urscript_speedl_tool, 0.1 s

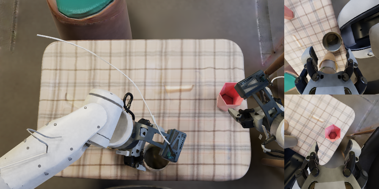R 261 902 229, -33 76 56, 86 0 51, 85. L 20 914 109, 44 89 -15, -34 1 -94, 96. Camera 1042, 0 96 27, 100 0 0

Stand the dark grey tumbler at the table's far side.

speedl(in_tool([0.000, 0.000, 0.000, 0.00, 0.00, 0.00]), a=5) # right
rq_move(80) # right
speedl(in_tool([0.027, 0.008, 0.136, -0.01, 0.09, -0.05]), a=5) # left
rq_move(73) # left
